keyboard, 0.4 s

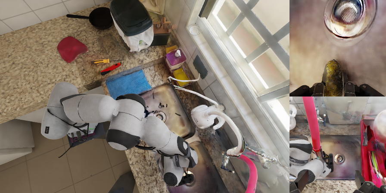R 185 584 -290, 45 87 21, 39 2 -92, 88. L 263 1097 -130, 40 91 13, -83 42 -38, 29. Camera 978, 0 95 30, 100 0 0

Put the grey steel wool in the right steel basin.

L> r1 w1 z15
